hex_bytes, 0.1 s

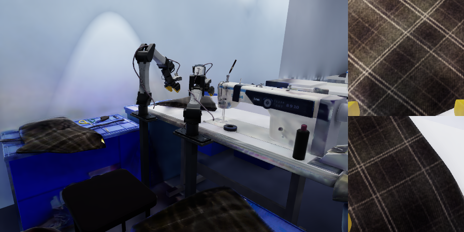R 238 303 1652, 34 80 49, 84 -2 -54, 90. L 4 287 1710, 39 88 28, 62 -2 -78, 74. Camera 410, 0 28 96, 100 -1 0

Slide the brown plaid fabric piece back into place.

8067FC7F480080080000079F82475281E7E37C91EB
